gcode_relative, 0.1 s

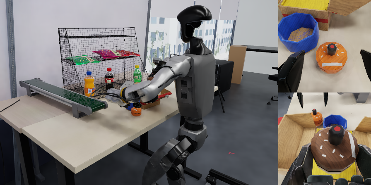R 247 -36 134, 4 87 -49, 100 -5 0, 50. L 212 165 65, 5 -87 -49, -100 -5 -2, 69. Camera -401 902 443, 59 -75 -32, -78 -62 1

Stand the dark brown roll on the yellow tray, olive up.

T1 G91 G1 X-1.0 Y0.1 Z-8.5 A0.0 B0.0 C0.0 S6.6
T2 G91 G1 X0.1 Y0.0 Z1.2 A0.2 B0.0 C0.0 S70.0
